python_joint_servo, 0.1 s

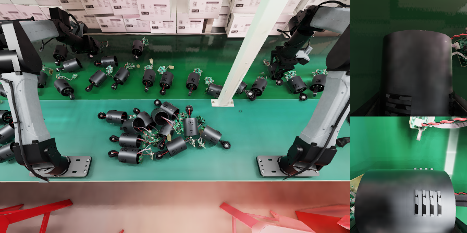R joints -11 133 111 -65 1 79, 450 -490 38, 3 -3 -100, -100 0 -3, 66. L joints 8 146 120 -30 13 1, 616 450 21, 56 -15 -81, 0 -98 19, 54. Camera -84 -5 560, 46 0 -89, 0 -100 0
right.servo_j([-0.191, 2.329, 1.932, -1.140, 0.018, 1.376])
right.gripper.move(0.066)
left.servo_j([0.148, 2.549, 2.093, -0.530, 0.235, 0.018])
left.gripper.move(0.054)

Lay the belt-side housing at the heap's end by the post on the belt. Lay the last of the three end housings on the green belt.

right.servo_j([-0.191, 2.340, 1.931, -1.137, 0.027, 1.375])
right.gripper.move(0.061)
left.servo_j([0.147, 2.559, 2.085, -0.525, 0.223, 0.021])
left.gripper.move(0.048)
